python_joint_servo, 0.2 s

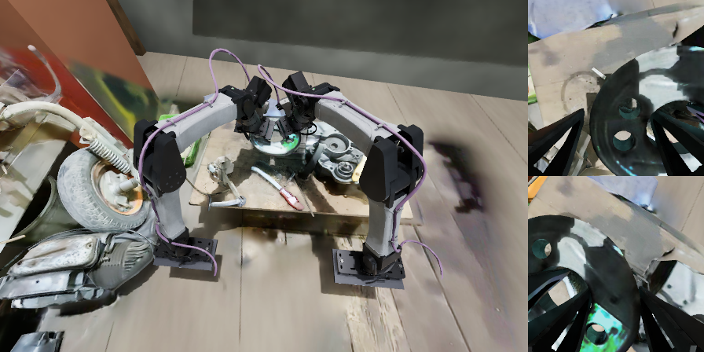R joints 33 119 108 -53 0 1, 425 -36 164, 37 24 -90, 52 -85 -1, 59. L joints -31 115 101 -54 -8 -17, 418 82 156, 40 -8 -91, -22 -98 -1, 85. Camera -81 -17 720, 48 9 -87, 9 -99 -5
right.servo_j([0.574, 2.073, 1.887, -0.929, 0.003, 0.021])
right.gripper.move(0.059)
left.servo_j([-0.549, 1.999, 1.768, -0.942, -0.144, -0.297])
left.gripper.move(0.085)

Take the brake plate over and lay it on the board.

right.gripper.move(0.019)
left.servo_j([-0.550, 1.974, 1.742, -0.908, -0.146, -0.298])
